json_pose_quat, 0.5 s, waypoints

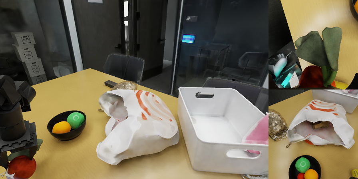R 123 128 120, -5 28 -96, 91 -39 -16, 49. Camera 72 -319 510, 74 49 -46, 54 -84 -2
{"arm": {"position": [0.123, 0.128, 0.120], "rotation": [0.132, -0.832, -0.536, -0.052], "gripper": 0.049}}

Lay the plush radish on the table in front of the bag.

{"arm": {"position": [0.116, 0.135, 0.073], "rotation": [0.116, -0.847, -0.517, -0.046], "gripper": 0.039}}
